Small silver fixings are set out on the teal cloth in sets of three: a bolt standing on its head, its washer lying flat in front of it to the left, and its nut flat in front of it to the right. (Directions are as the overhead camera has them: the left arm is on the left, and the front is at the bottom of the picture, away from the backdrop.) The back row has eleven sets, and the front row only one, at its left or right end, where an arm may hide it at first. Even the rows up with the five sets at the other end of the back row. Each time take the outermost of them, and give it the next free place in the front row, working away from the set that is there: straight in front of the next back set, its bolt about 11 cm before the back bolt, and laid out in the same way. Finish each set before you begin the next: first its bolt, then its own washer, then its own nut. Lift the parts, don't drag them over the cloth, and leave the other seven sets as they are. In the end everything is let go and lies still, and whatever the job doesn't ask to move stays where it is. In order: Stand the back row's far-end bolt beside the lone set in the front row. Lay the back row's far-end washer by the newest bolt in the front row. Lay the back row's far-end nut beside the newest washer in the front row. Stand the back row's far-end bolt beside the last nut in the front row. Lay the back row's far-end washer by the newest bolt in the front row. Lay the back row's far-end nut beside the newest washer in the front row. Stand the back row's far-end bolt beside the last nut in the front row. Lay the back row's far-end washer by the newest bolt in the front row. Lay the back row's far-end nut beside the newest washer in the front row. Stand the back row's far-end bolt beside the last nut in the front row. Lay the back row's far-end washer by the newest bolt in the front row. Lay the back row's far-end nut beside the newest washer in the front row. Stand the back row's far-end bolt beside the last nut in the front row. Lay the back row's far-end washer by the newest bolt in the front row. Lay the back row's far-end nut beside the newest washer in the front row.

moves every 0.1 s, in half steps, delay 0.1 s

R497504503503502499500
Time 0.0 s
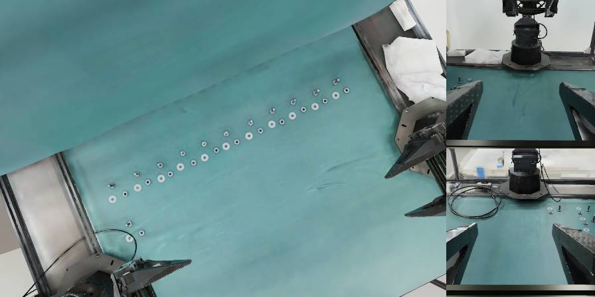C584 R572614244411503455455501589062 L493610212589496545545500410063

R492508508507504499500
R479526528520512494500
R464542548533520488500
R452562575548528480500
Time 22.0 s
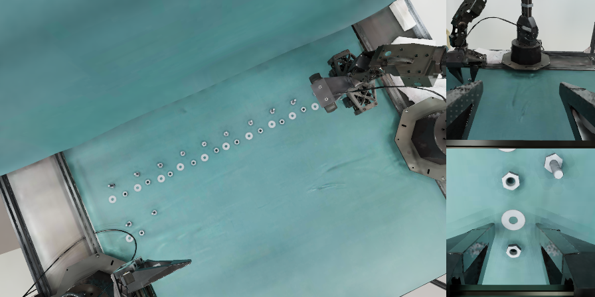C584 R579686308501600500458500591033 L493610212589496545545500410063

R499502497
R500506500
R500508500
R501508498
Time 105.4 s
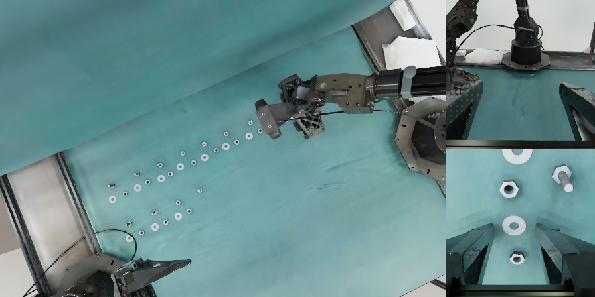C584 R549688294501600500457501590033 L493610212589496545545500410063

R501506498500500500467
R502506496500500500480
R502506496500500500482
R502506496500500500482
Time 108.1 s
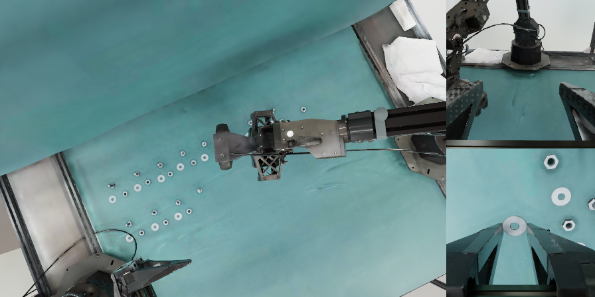C584 R518676264489599499496500600018 L493610212589496545545500410063

R375480380502534520490
R376480378502534520490
R388478390503530519490
R399474401503526519490
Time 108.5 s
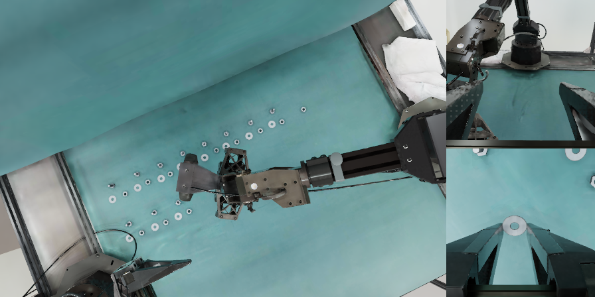C584 R500677246482598504516499599018 L493610212589496545545500410063

R426474429503518514490
R450476450502512512490
R468474473500508511490
R480474485500504511490
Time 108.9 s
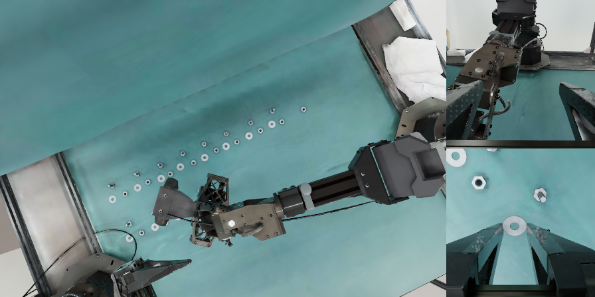C584 R489678235478597508527498596018 L493610212589496545545500410063

R487474490499502508490
R488470488499500508490
R490470489499500508490
R492470488499500508490
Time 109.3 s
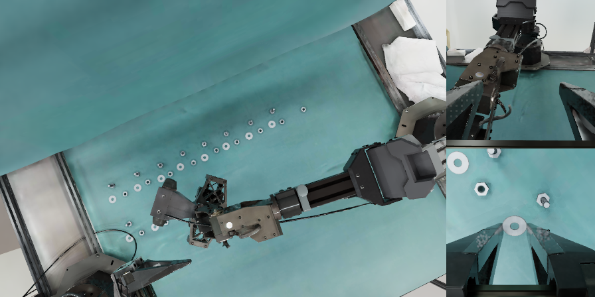C584 R488678235478597508528498596018 L493610212589496545545500410063

R490470489499500508490
R493472491499500506490
R495490491
R497510497
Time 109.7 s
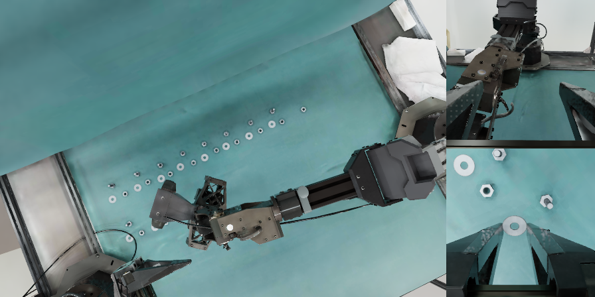C584 R488677234476597508528499596018 L493610212589496545545500410063

R498528499
R499540502
R502544501
R504546502
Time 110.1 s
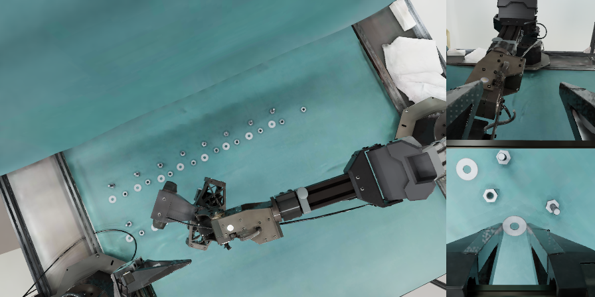C584 R487680234474596508528500596018 L493610212589496545545500410063

R505542504
R506538502
R506530502
R506522502
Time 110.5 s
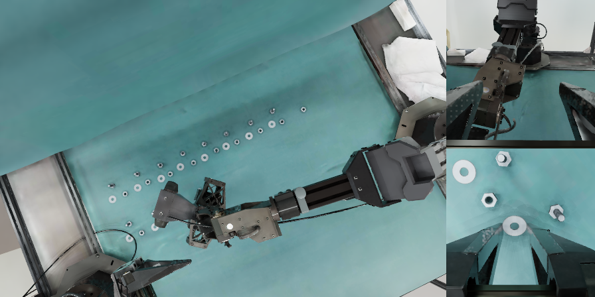C584 R486684233473596508528500596018 L493610212589496545545500410063

R507520503
R507520503
R506516502
R502508501
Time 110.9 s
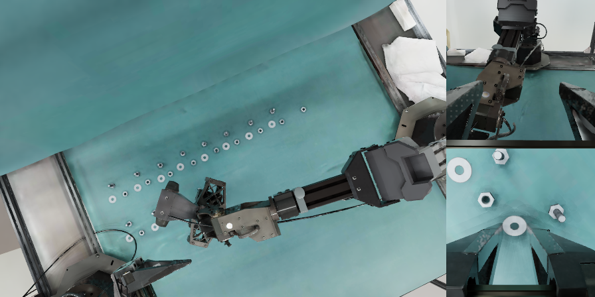C584 R487685234474596508528500596018 L493610212589496545545500410063

R500504500500500500514
R500502500500500500509
R500498500500500500506
hold
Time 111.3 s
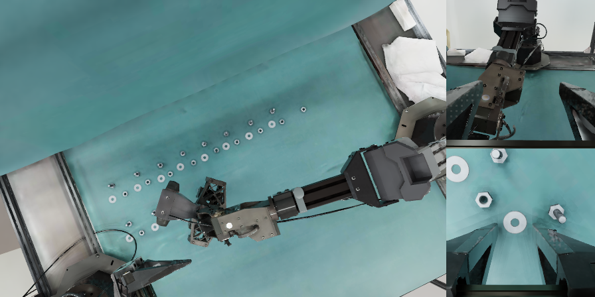C584 R487686234475596508528499596027 L493610212589496545545500410063

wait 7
R500492500
R498484499
R497466501
R497450503
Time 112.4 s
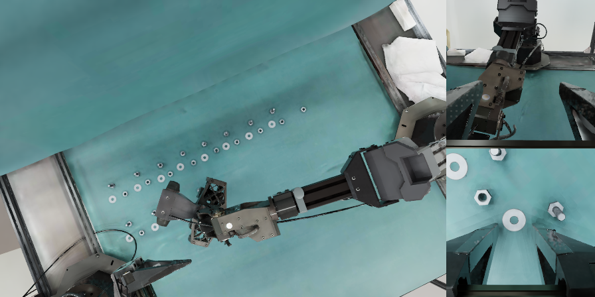C584 R488686234476597509529499596027 L493610212589496545545500410063

R503444508499496502500
R510434513498490504500
R532442538497480501500
R552458560496470498500
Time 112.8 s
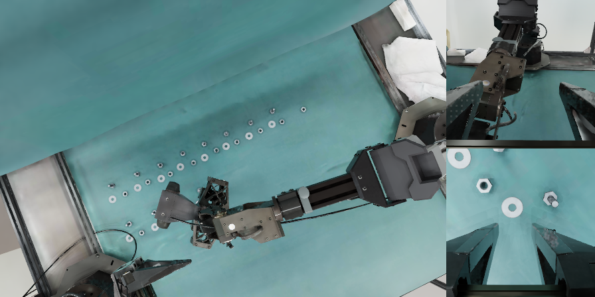C584 R490681234477597507524498597027 L493610212589496545545500410063

R577468594496462494500
R593472617497458492500
R603476623498454490500
R610480618498452490500
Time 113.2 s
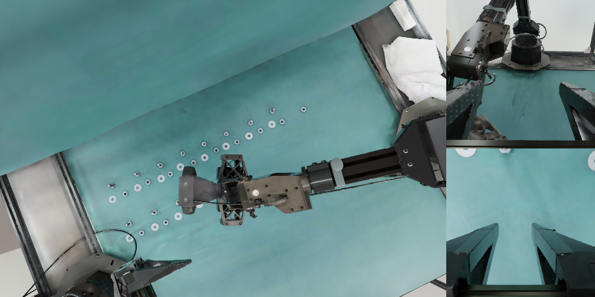C584 R505677248482598501496499600027 L493610212589496545545500410063

R613486612500452489500
R614492613500452489500
R615498611503452488500
R617502612503452488500
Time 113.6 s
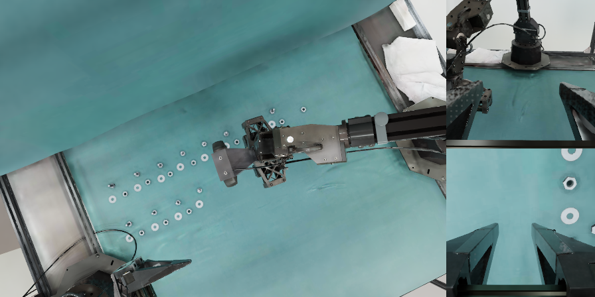C584 R524675267489599496463499593027 L493610212589496545545500410063

R616506609505452489500
R616508609505452489500
R608512597505458489500
R599514589507462490500
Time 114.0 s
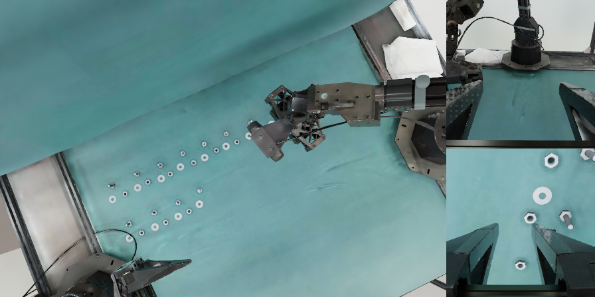C584 R543675286496600497435500576027 L493610212589496545545500410063

R574518565505474493500
R554522545502482494500
R533522523500492496500
R523520512
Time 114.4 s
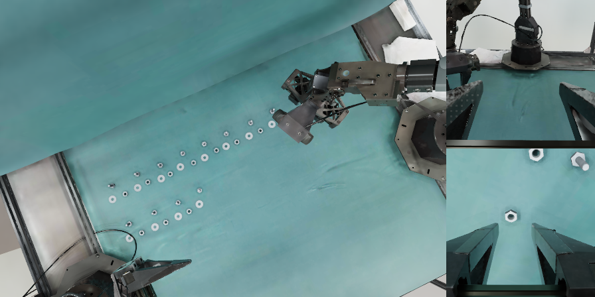C584 R553677296499600500423499564027 L493610212589496545545500410063

R515514506
R513512506
R511510505
R511510505
R514510504
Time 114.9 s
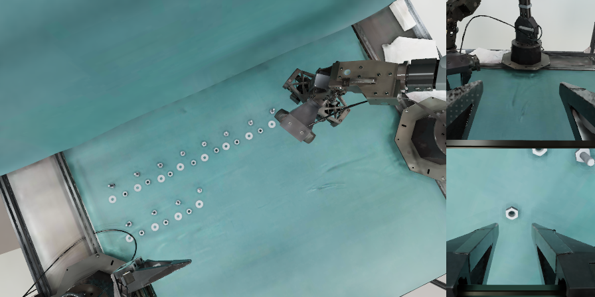C584 R554678297499600500423499563027 L493610212589496545545500410063

R510510502
R506506501
R504506500
R503504499
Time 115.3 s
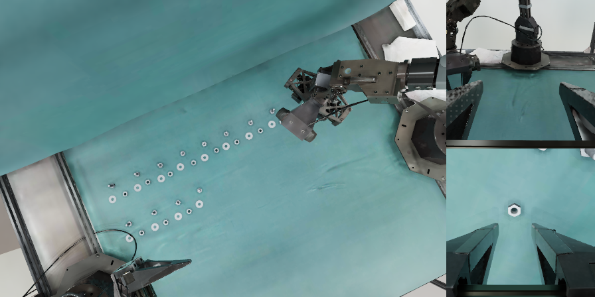C584 R555679297500600500423500564027 L493610212589496545545500410063

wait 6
R500512500501498498500
R502522501
R499530502
R501536503
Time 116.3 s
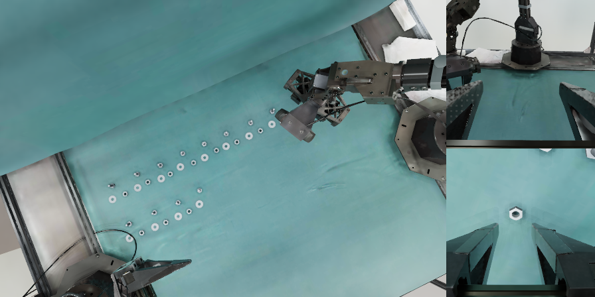C584 R556681297502600500423501564027 L493610212589496545545500410063

R499532502
R502528501
R500518500
R500510500
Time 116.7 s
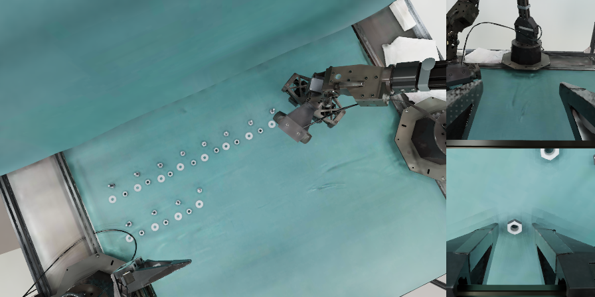C584 R556687297502600500423502563027 L493610212589496545545500410063

R500504500
hold
hold
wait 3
R502500501502500501473
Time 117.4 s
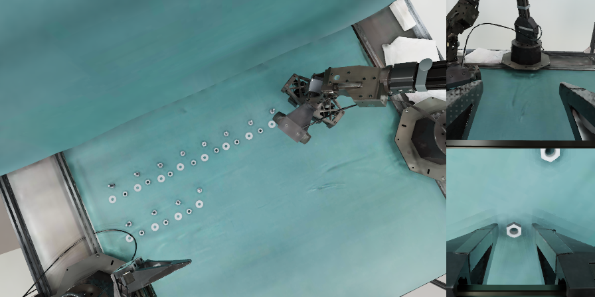C584 R556687298502600500423501563027 L493610212589496545545500410063

R503502499502500501473
R500500500500500500487
R500498500500500500490
R498498499500500500490
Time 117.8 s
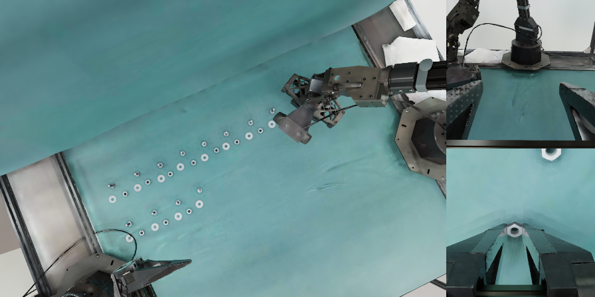C584 R556688298502600500422501563011 L493610212589496545545500410063

R500498500500500500490
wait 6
R498490499
R498482499
R498464499
R494452499
R476446490500504504490
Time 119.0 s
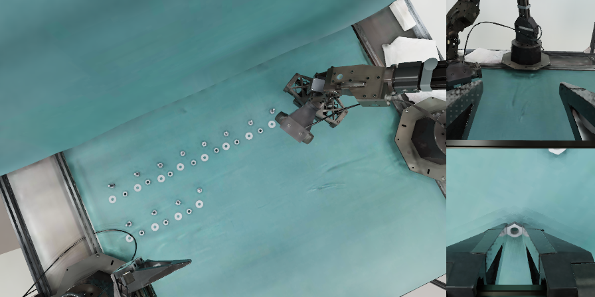C584 R557685297503600500422503563011 L493610212589496545545500410063

R467448477500508504490
R437460444499514506490
R410470417498520506490
R391480394498524506490
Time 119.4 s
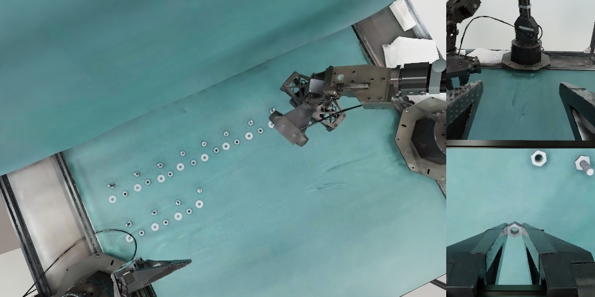C584 R551677293502600500428501569011 L493610212589496545545500410063

R385486384496528505490
R379488382495528507490
R377488381497528507490
R379492382497528507490
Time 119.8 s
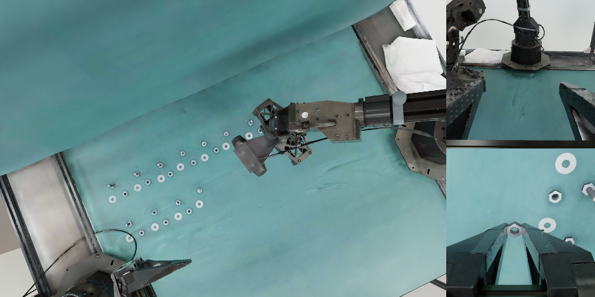C584 R532675274499600499442501581011 L493610212589496545545500410063

R380494380497530507490
R380492380497530507490
R380492380497530507490
R391490394499526508490
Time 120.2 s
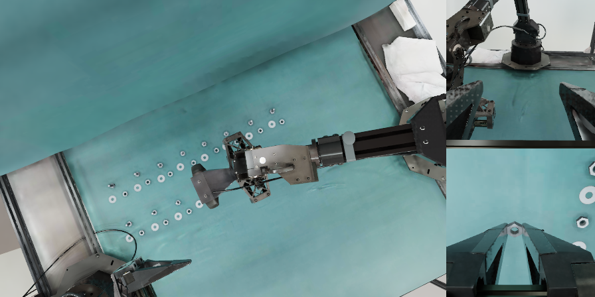C584 R511676254496600498460500592011 L493610212589496545545500410063

R404486404499522508490
R430488430499514508490
R453492453499508508490
R472490475499504506490
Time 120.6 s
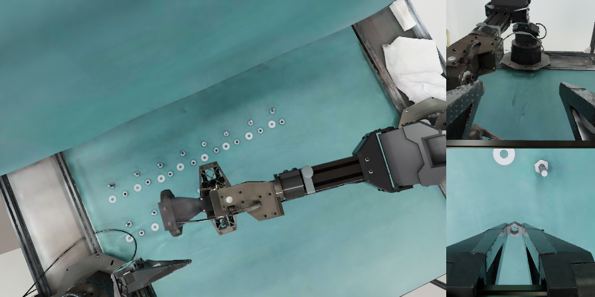C584 R497677240494600499471500596011 L493610212589496545545500410063

R481490488499504506490
R488486493498502506490
R491482492498500506490
R491482492498500506490
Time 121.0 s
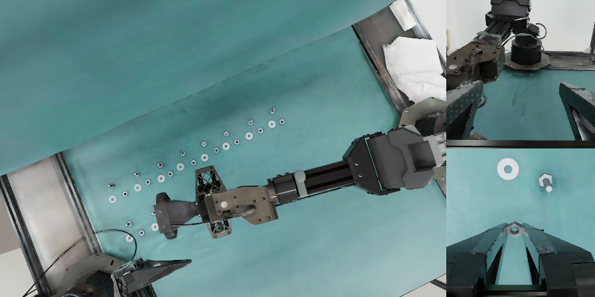C584 R495678238494600499473499596011 L493610212589496545545500410063

R491482492499500506490
R492482492498500506490
R494484493
R494500493
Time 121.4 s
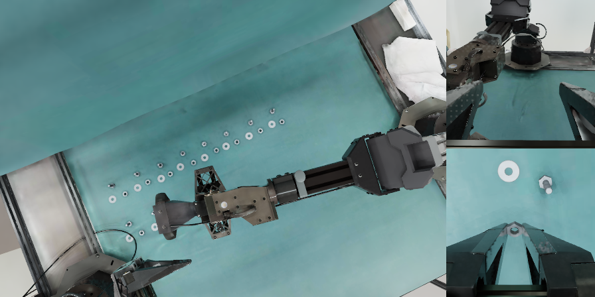C584 R495678238493600499473500596011 L493610212589496545545500410063

R495516496
R497532497
R503546499
R504550500
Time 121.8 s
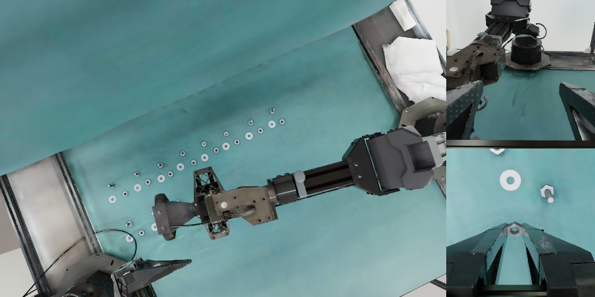C584 R493679237490599498473500596011 L493610212589496545545500410063

R508550501
R507538499
R508532501
R506524501
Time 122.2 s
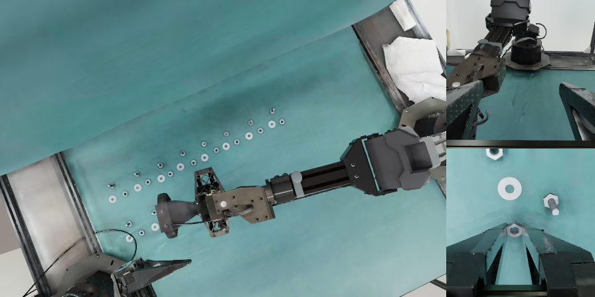C584 R493685237490599497473500596011 L493610212589496545545500410063

R506518502
R507514499
R506512502
R506510502
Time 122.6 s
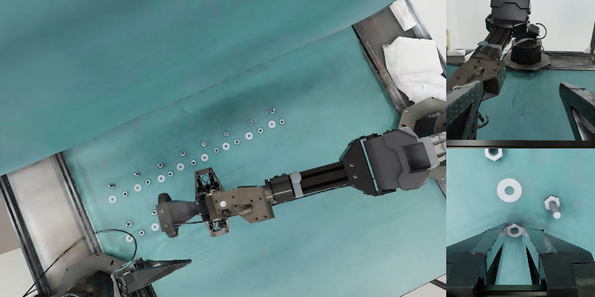C584 R493686237490600498473500596011 L493610212589496545545500410063

R507510499
R506510501501500498514
R504506500501500498511
R501502503500500500508
hold
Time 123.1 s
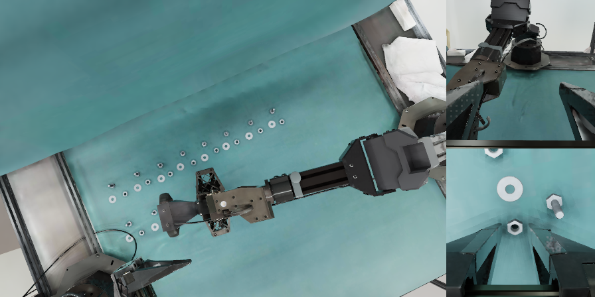C584 R494687237491600498473500596021 L493610212589496545545500410063

hold
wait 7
R500490500
R500480500
R500464500
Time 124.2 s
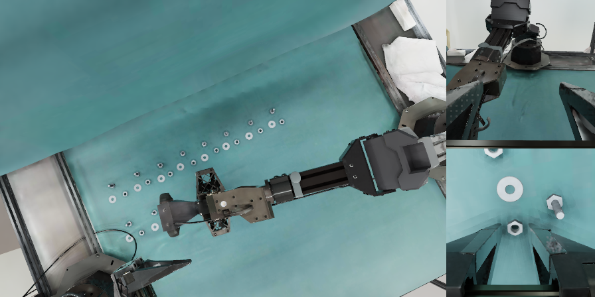C584 R494688237492600498473500596021 L493610212589496545545500410063

R500448500
R500434509
R505428519500498504500
R528438556501496503500
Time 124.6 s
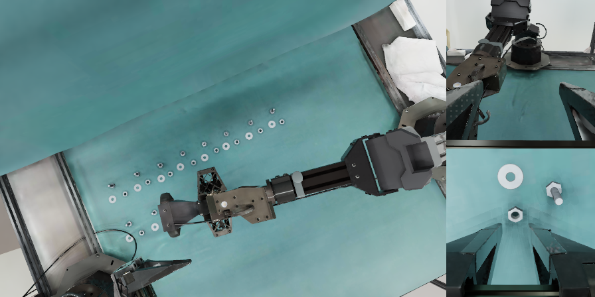C584 R496682238494600498472500596021 L493610212589496545545500410063

R550456591500494500500
R563464626500494500500
R573470643501494498500
R581476644501494498500
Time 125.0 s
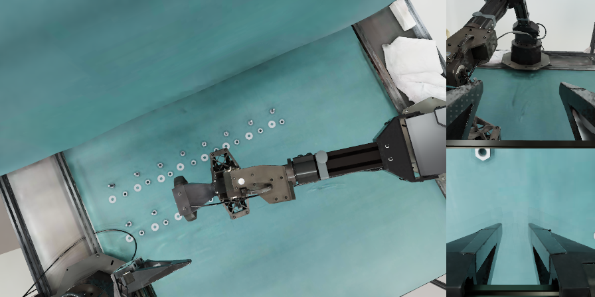C584 R506679251496600499467500594021 L493610212589496545545500410063

R585480642501494498500
R587488636502492496500
R587494636502492496500
R578498626503492497500
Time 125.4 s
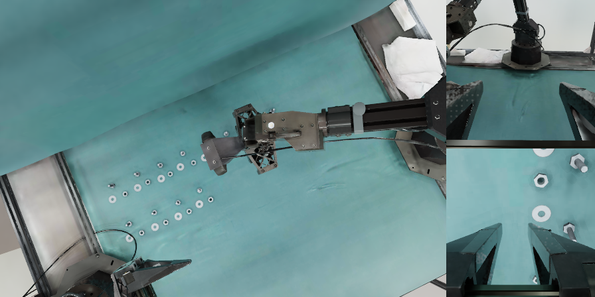C584 R521677275499600499461501592021 L493610212589496545545500410063

R572502614503494497500
R555506585
R541510561502498496500
R522510534
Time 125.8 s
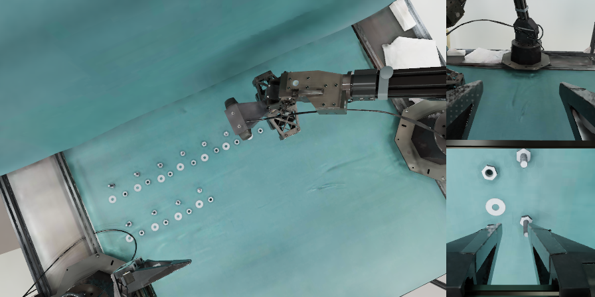C584 R533678293501600500457500590021 L493610212589496545545500410063

R510508517
R503504508
R503502508
R503500508
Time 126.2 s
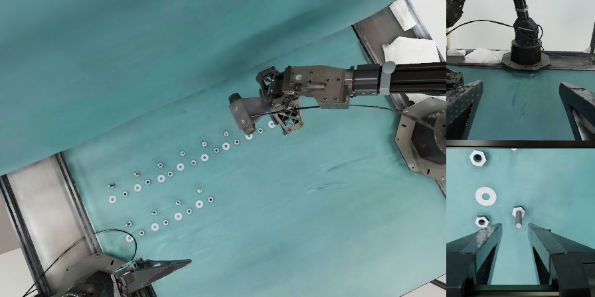C584 R534679295502600501457500590021 L493610212589496545545500410063

R503500508
R501500507
R502500505
R501500507
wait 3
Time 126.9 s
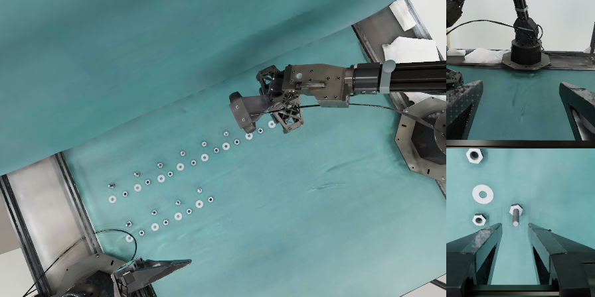C584 R535679296502600501457500590021 L493610212589496545545500410063

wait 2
R500508500
R500514500499500502500
R500524500
R502532501
R502534501
R504532500
